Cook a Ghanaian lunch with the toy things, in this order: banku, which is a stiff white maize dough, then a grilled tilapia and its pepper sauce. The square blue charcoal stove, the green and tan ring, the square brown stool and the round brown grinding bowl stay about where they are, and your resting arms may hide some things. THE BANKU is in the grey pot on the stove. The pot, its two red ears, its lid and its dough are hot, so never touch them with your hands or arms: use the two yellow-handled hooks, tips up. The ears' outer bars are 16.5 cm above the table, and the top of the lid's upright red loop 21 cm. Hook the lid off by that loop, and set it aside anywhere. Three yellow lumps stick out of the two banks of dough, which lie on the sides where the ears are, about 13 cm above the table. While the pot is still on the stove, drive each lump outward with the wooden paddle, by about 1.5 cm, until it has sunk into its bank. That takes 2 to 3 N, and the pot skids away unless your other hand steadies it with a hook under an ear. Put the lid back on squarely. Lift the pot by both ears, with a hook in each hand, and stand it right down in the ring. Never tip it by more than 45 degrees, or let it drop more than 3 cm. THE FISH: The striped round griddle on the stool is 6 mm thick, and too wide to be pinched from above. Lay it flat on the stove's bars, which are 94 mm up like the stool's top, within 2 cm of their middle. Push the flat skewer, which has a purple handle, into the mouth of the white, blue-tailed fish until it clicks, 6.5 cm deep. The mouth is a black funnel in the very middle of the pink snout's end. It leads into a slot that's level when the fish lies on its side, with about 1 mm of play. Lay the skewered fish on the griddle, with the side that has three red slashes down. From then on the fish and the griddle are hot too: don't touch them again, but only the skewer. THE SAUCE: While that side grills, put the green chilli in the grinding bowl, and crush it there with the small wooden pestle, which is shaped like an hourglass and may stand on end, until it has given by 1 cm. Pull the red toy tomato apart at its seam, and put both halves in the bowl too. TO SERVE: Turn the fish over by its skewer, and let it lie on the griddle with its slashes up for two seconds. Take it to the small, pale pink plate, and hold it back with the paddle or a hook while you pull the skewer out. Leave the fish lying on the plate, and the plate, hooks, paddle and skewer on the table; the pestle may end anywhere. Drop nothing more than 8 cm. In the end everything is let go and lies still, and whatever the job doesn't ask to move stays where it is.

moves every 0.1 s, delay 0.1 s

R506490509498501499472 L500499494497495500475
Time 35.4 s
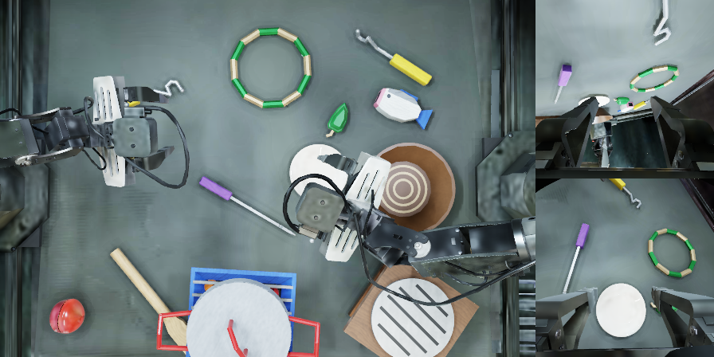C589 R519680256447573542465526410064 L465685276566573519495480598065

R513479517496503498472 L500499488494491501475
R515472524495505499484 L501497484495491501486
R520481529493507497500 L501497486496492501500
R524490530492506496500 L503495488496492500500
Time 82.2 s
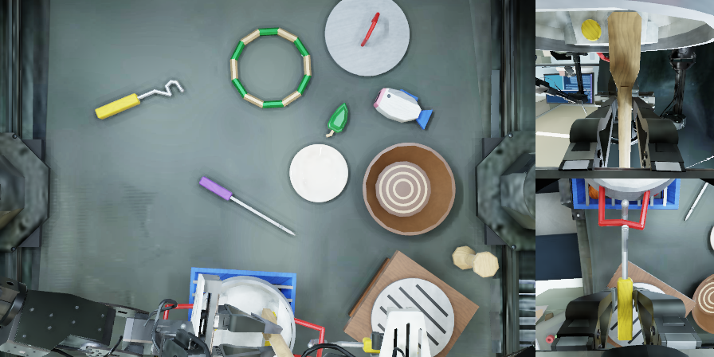C589 R540671197482598501497500400017 L506657202597520486515498599017

L473490503498499498490
L474488497498499497490
L485489486499499497490
L493489478498499498490
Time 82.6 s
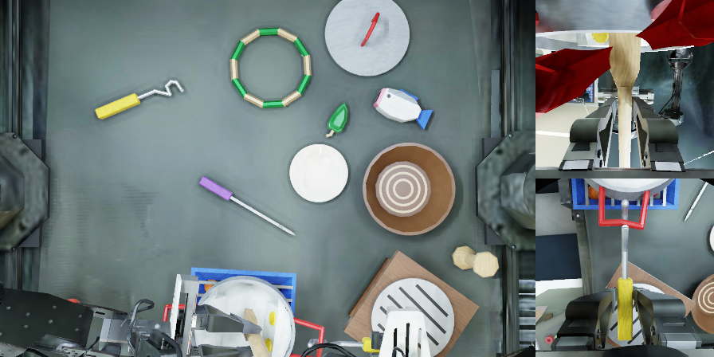C589 R539671197482598501496501400017 L498656200597519486515498599017

L499490479
L504491482498498498490
L511493492
L517494500498498499490
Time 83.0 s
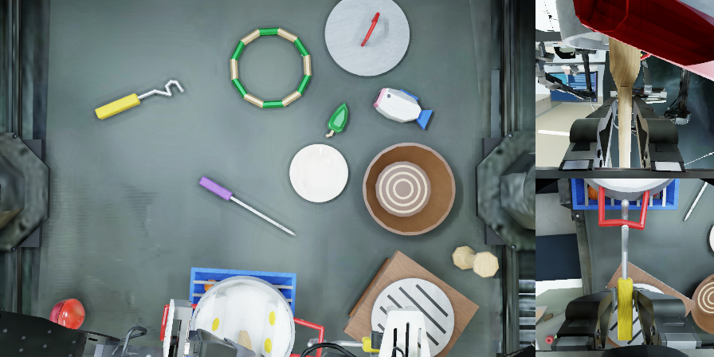C589 R539671197482598501496501400017 L498656193597519485515498599017

L519492503498498499490
L520492505498498499490
L519491503
L519491503498498499490
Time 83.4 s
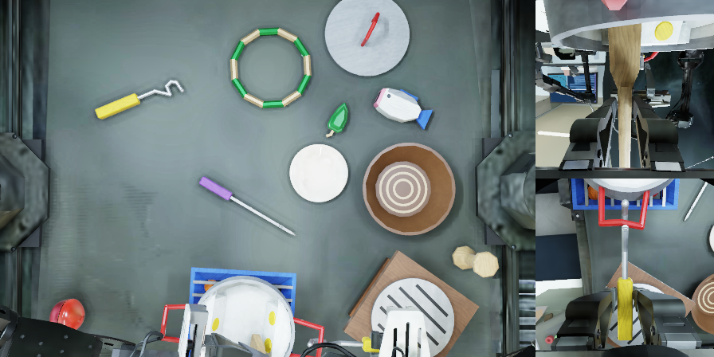C589 R539671197482598501496501400017 L503656192597520485515498599017

L513491504498498498490
L508491505498498498490
L493490506498498498490
L480490508498498498490
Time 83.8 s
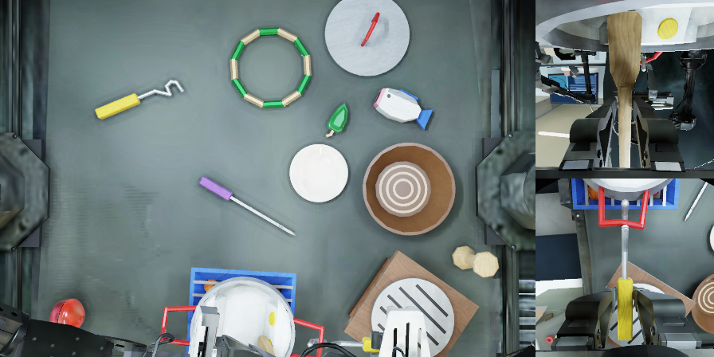C589 R539671197482598501496500400017 L505657191597520485516498599017

L471488508
L469485506498499498490
L478472508498499498490
L485458508497500497490
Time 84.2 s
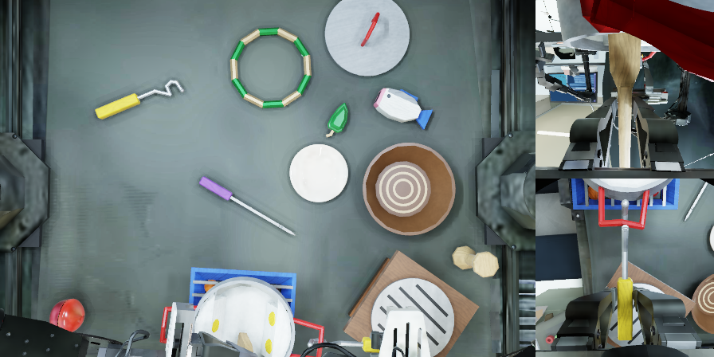C589 R539671197482598501496500400017 L497655193597520486515498599017

L483456512497500498490
L479462515498499499490
L471469516
L467476515497498499490
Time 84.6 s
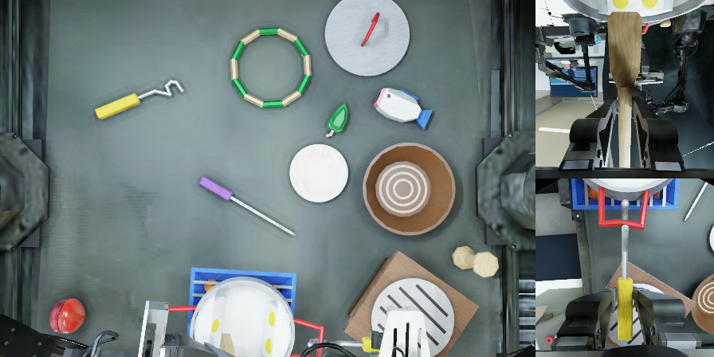C589 R539671197482598501496501400017 L491644196597518485515498599017

L471482513
L475488512
L478492511
L480494509
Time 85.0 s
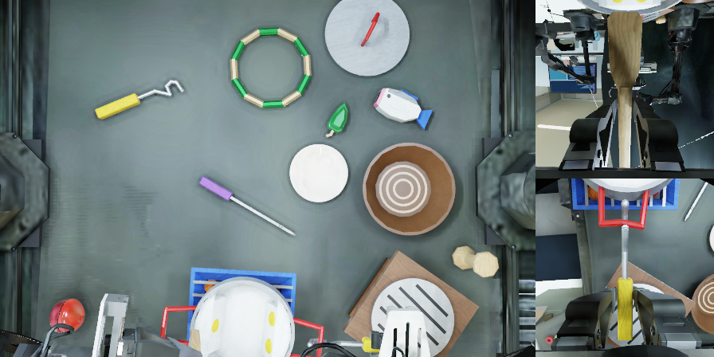C589 R539671197482598501496501400017 L481639199597518486514499599017

L484495508
L487496507
L489497506
L490497505
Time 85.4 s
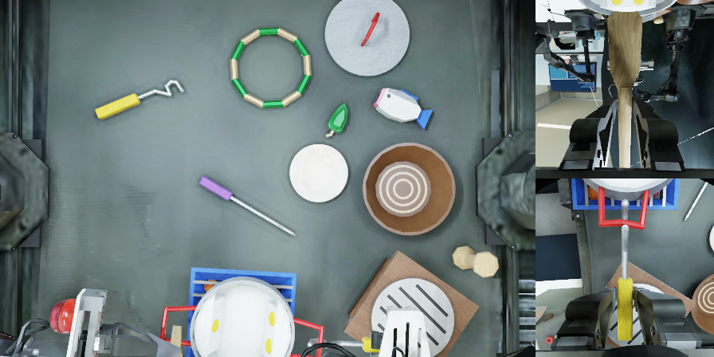C589 R539671197482598501496501400017 L476637201597518486514500599017

L490498505
L490498506
L494497505
L497498504
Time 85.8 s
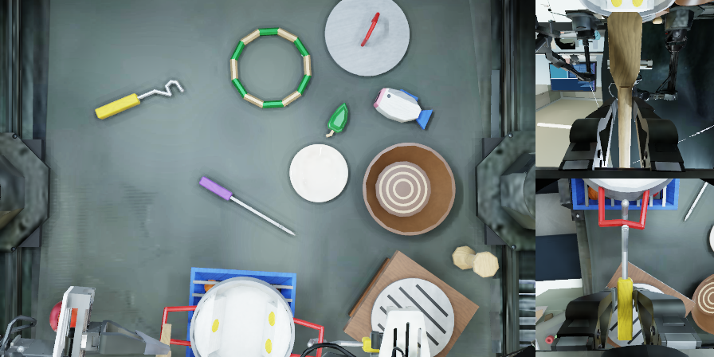C589 R539671197482598501496501400017 L473637201597517486514500599017

L499499502
L500500502
hold
hold
L500499502
L500501502
L500500502
L500500502
L500501502
hold
L500500502
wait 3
L500500502
R502511497501502499490 L493493507497495506490
R504521492501503499490 L486485513492491511490
R505530490501505499490 L483480515489489514490
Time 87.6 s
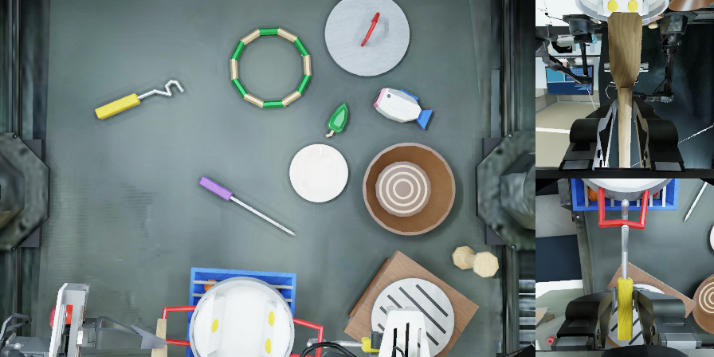C589 R539673196481598501493500400017 L471637204597524491509502600017

R507533489502504499490 L482482515488488516490
R506522493 L481487515488487517490
R505513497 L480488514488487517490
R518505497 L482490514490488516490
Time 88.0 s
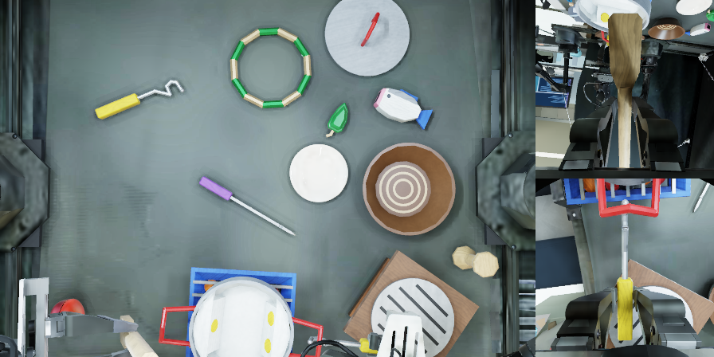C589 R540679194481598503490501401017 L465633210592540501493513599017

R532502496 L485491515491489515490
R534498495500499500490 L489492511492491511490
R530490507500500500490 L490492511492491510490
R525484520500502499490 L489491512493491511490
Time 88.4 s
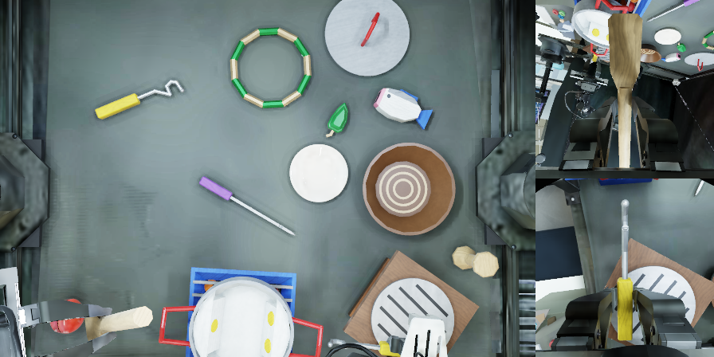C589 R549678193481598502490500401017 L458632214581558509476520595017

R520484523501503499490 L490492511494492510490
R516490529501503499490 L491493510494492509490
R513495536501504499490 L491494509493493509490
R512496542501504499490 L490495510493493509490
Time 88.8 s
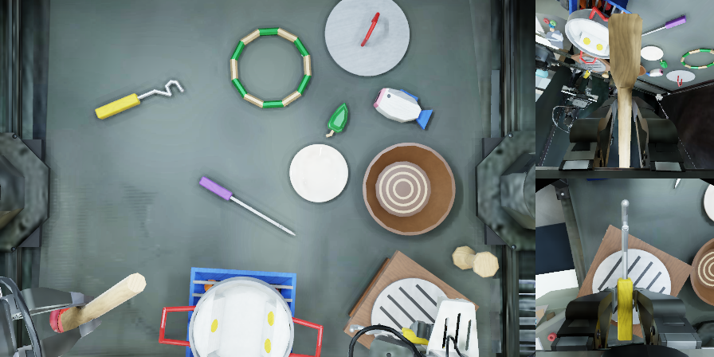C589 R555672203480598503486500401017 L454632218572569512464522591017

R509499532501502498490 L494495507495494506490
R510500531501502498490 L494495507495494506490
R512501535501502498490 L492496507495494508490
R512500540501503498490 L492498509494492509490
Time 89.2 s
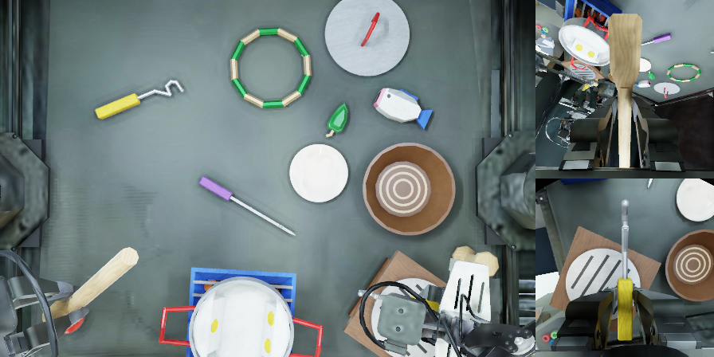C589 R557670213480598503483500401017 L450632220564575513456523587017

R509502530501502498490 L494497506495494506490
R510503530501503498490 L495501506495495506490
R511503534501502498490 L493504507495494507490
R512503541501503498490 L492506508495493508490
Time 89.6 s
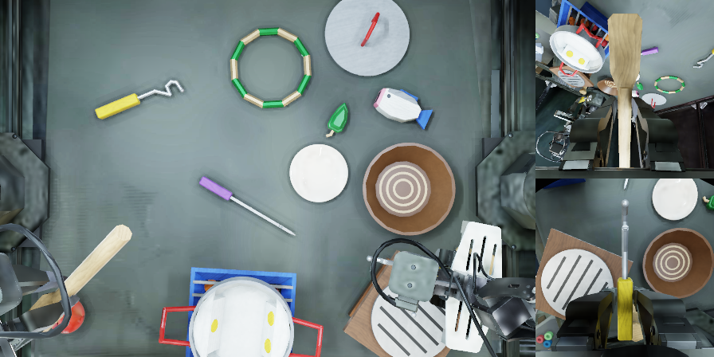C589 R560669225480598503481499402017 L447633223555582514447522582017

R509504530501503497490 L494503506496495506490
R510505529501503497490 L494509506496495506490
R511505532501502497490 L493514507495494507490
R512505539501503497490 L492521509496493509490
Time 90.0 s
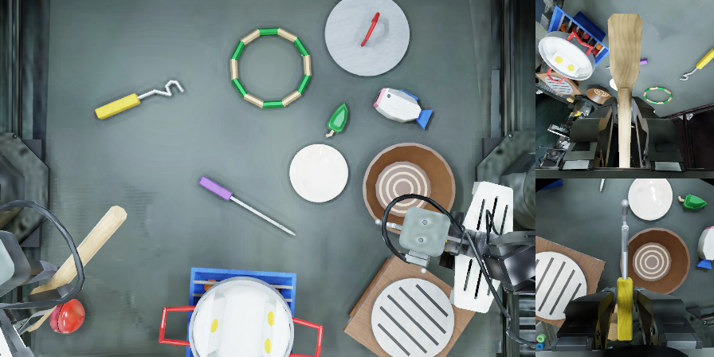C589 R562668238480598504477500403017 L443637226546588513439520577017

R509505529500503497490 L494516507497495507490
R510507528500503497490 L495519506497495506490
R511508532500502497490 L494524506496494506490
R511508538500503497490 L494527506495494506490
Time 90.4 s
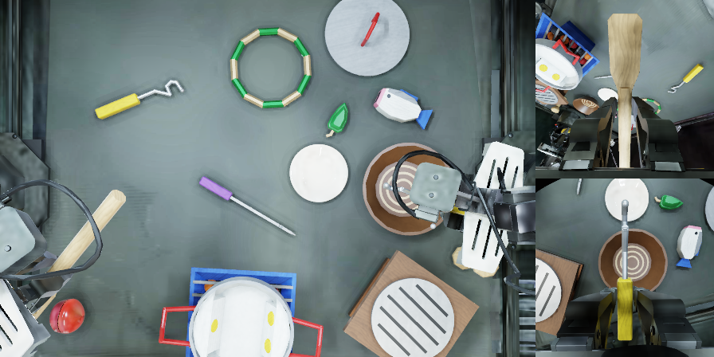C589 R565667248480598505475500403017 L441643228538592513434517573017

R508507527499503497490 L496520504496496504490
R508511527499503496490 L496524505496495505490
R508515529498502496490 L495531505496495506490
R509518537498504497490 L494536506496494506490
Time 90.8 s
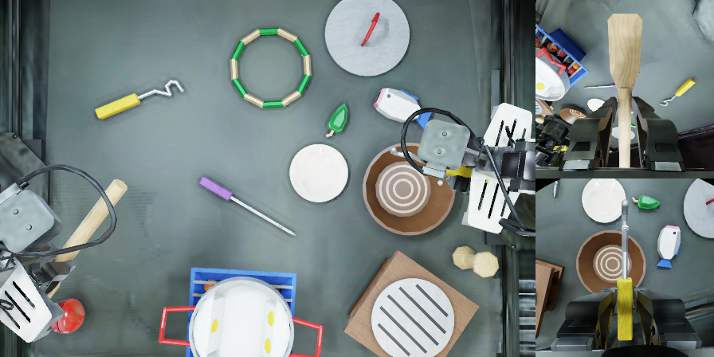C589 R568668262480598506472501404017 L438653230530595510428515568017

R506514525498503497490 L496526504497496504490
R506516522498502497490 L497526503497496504490
R506519523498501497490 L496533504497495506490
R508523531498503498490 L495540505497494507490
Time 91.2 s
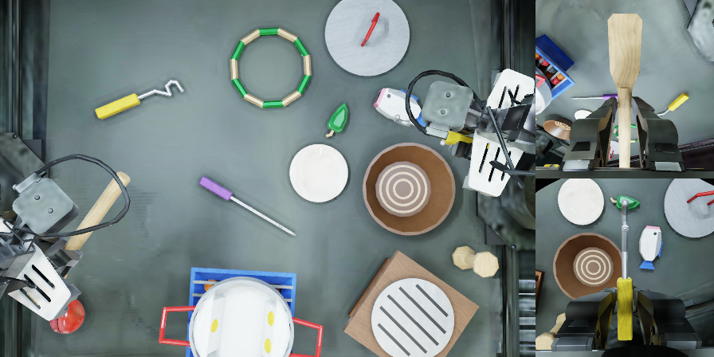C589 R569671271481598507470501405017 L437662231525597509425513564017

R507520524497503498490 L496532505498495506490
R507522522497503498490 L496533504498496506490
R507526524497502498490 L494537505497495506490
R508530529497503498490 L494541506496494506490
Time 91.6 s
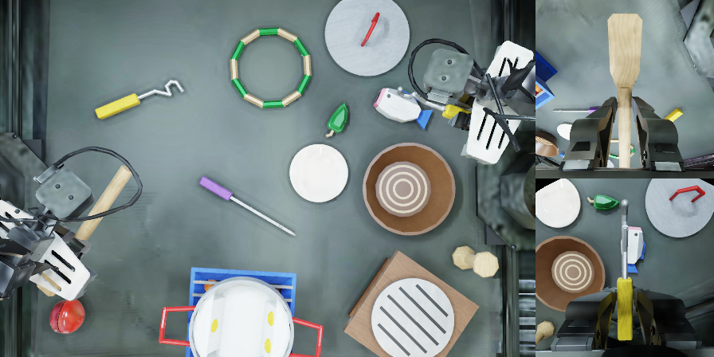C589 R572677281481598508467501406017 L435674233517598507420509560017

R507525520497503498490 L496531505497496505490
R506526519497502498490 L496531504497496505490
R506530521497501498490 L494535504497496506490
R508535525497503499490 L493540506497495507490
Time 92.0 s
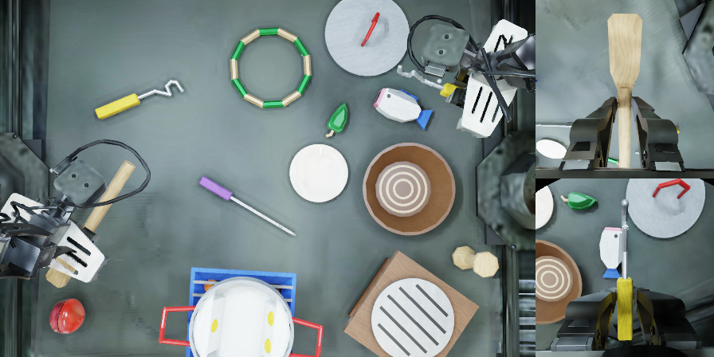C589 R574685291482598508465501406017 L432687235510599504417506555017

R507528518497503499490 L495530505497495505490
R504526519498503499490 L495528504497496504490
R502527522 L496529503498496504490
R502526524498502500490 L496529504498496504490
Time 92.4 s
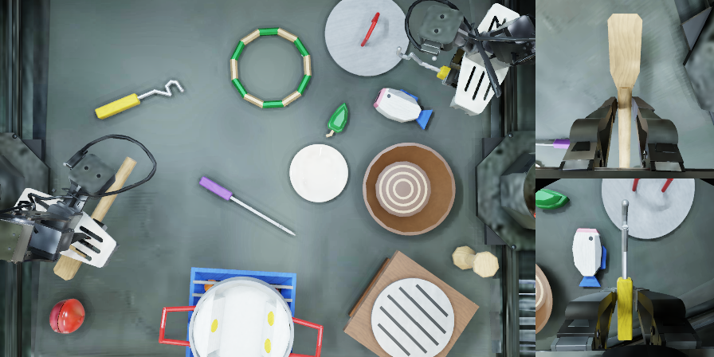C589 R575692298482598508462501407017 L431697236505600502414503552017

R501521521 L496524503498497503490
R495518516 L498519502498498502490
R492516512 L498516501
R491514508 L499513501
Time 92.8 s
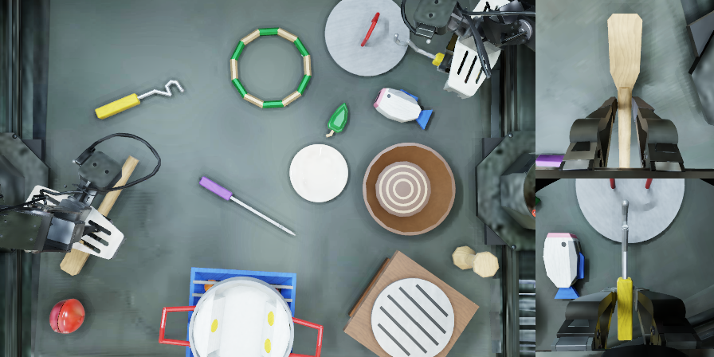C589 R575700306482598508461500408017 L430705237502600500413501550017

R491512506 L499511501
R492510504 L499509501
R492509503 L499508501
R493509503 L498508501
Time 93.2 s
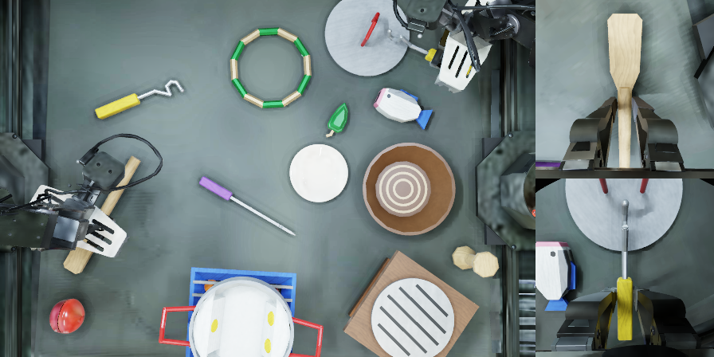C589 R574702308482598508460500408017 L430707237502600500413501550017

R493508502 L499507501
R494506501 L499505501
R495505499 L499503501
R498504497 L499502500
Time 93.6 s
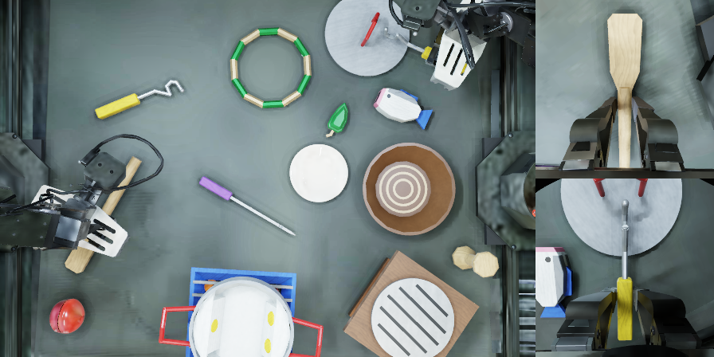C589 R573704309482598508460500408017 L430709237502600500413501550017

R500504496 L499501499
R500504496 L498501499
R500504496 L498501499
R500504495
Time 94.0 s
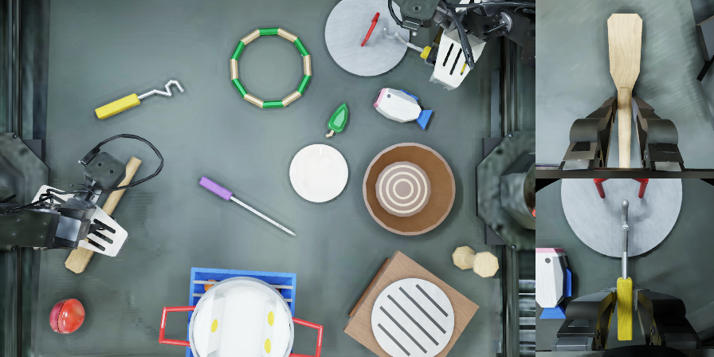C589 R573704309482598508460501408017 L430709237502600500413501550017

R499504495
R500504495 L498501499
R501504495
R500504495
R499504495
R499504495
R500504496
R500504496
R500504495
R500504495
R490504500 L499501500500501501520
R481505505 L499501500500501501520
R475505508499500500490 L500500500500500500516
R474505509
R482504505
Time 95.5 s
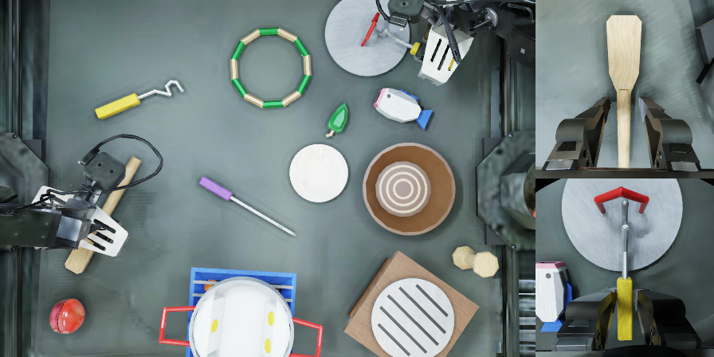C589 R566704312482598508460500408017 L429709236500600500413501549035

R490503502
R496488499
R498473498500500500490
R497473498
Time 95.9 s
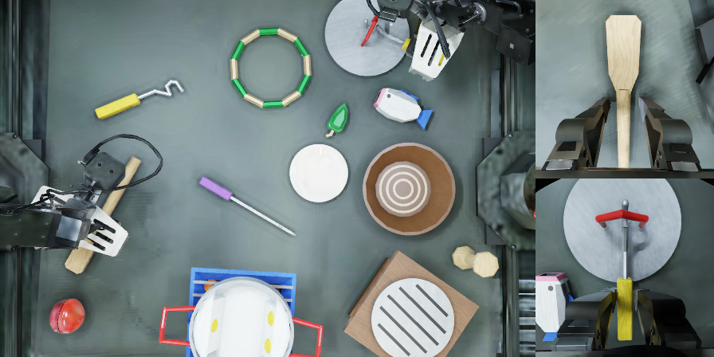C589 R565701312483598508461501408017 L429709236500600500413500549035

R496465498 L504474503500501499500
R496458497 L506450506500502498500
R491447488500496501490 L511443522502507496500
R486444479499493501490 L514447538504511494500
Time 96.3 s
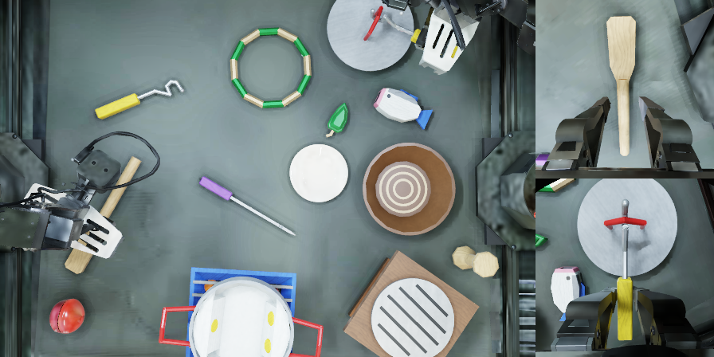C589 R565687312482598509461501408017 L430697239502600501416501554035

R482451475499490501490 L514461543504511494500
R481459475499491501490 L513472541504510495500
R482464476500491500490 L513478538504510495500
R487475483500494500490 L510484527503507496500
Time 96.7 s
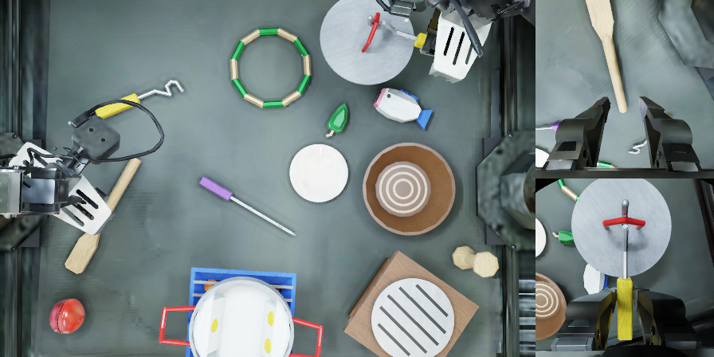C589 R560673304481598506471501404017 L432688252506600504424502565035

R487475482500493501490 L512490528503508496500
R485473480499493501490 L514496532503510495500
R483467477499491501490 L516498539504511495500
R486476482499493500490 L513498530503507496500
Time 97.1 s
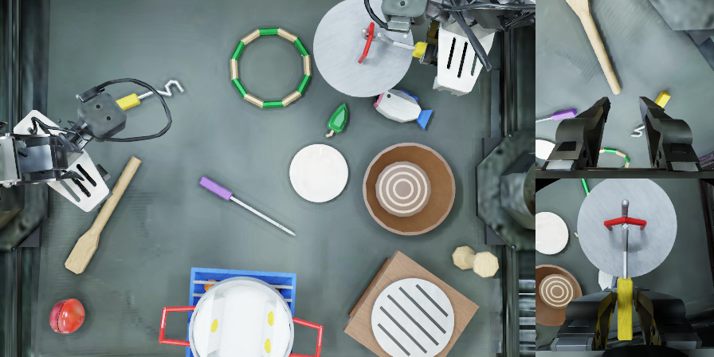C589 R556664298481598505479501402017 L435686262510599506434502575035

R485478480499493500490 L511503530503507496500
R483476477499492500490 L511508533503510496500
R481472472499490501490 L511511538503510496500
R479475470499489500490 L509517538503510496500
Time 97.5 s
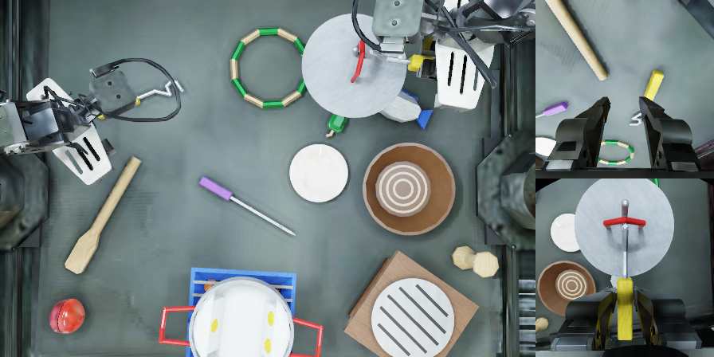C589 R552655291481598503489501401017 L437688273515599508445501583035

R478479470499489500490 L510521536503510496500
R477482469499488499490 L509524535503510496500
R483490479499492499490 L505516523502505497500
R483492478499491499490 L504518517501503497500
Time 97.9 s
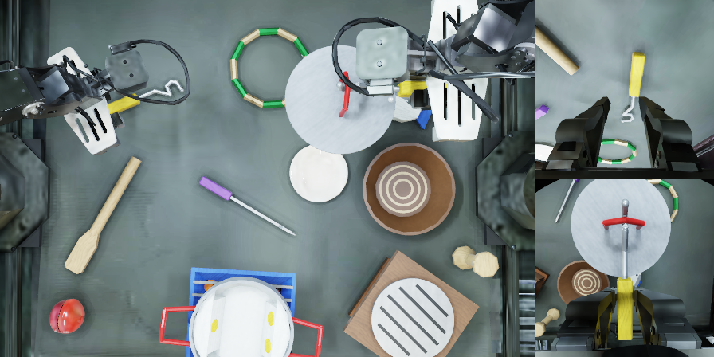C589 R545647280481598500503501400017 L440696286520597510457500590035

R480491473499490499490 L504523513501503498500
R476490467499488499490 L503526514501503498500
R475492463499487499490 L502517510
R475495463498486499490 L501508506
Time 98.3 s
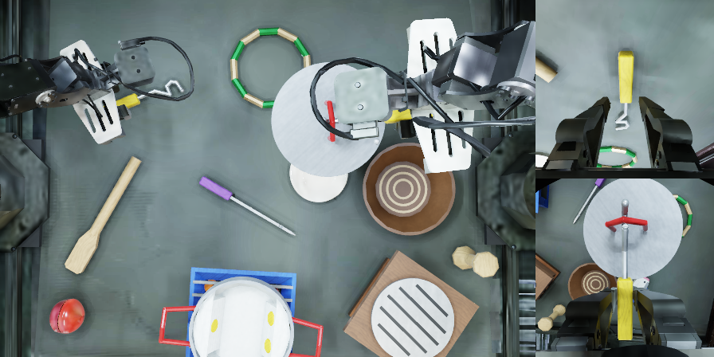C589 R540644272481598498514501401017 L441703289522597510462499592035

R475497463499486500490 L500502503
R482499474499491500490 L500501502
R482500473499490499490 L501499502
R478501469499488499490 L502498502
